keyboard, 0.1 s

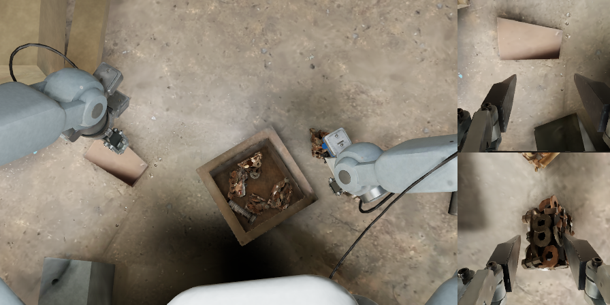R 267 1391 237, 10 99 8, 87 -13 47, 41. L -243 1236 292, 0 100 -1, 86 -1 -52, 56. Camera 1450, 0 98 21, 100 0 0

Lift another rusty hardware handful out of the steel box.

R> r2 x41 L> x1
